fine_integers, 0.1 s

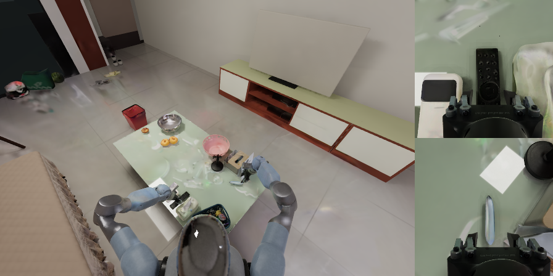R 665 -277 95, 14 24 -96, 99 -8 13, 53. L 514 212 20, 24 -24 -94, -69 -72 0, 56. Camera -74 -6 1340, 69 1 -72, 2 -100 1
66530,-27747,9525,-22142,-20698,-4192,5291,51431,21241,2028,27548,-11129,4825,5632

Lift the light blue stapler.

66775,-26596,5004,-22199,-20582,-4149,5264,51541,21233,6040,27528,-11112,4898,5680
